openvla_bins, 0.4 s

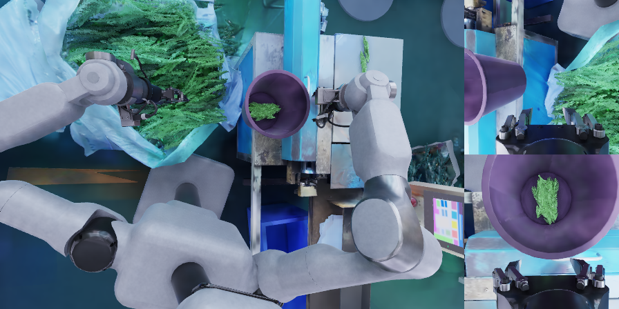R 291 -167 888, -11 -6 99, -1 -100 -6, 79. L -168 -175 798, 36 -7 93, -93 2 37, 49. Camera 1717, 18 5 -98

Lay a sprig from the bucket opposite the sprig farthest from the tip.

73 112 179 128 128 128 231 128 128 128 128 128 128 144
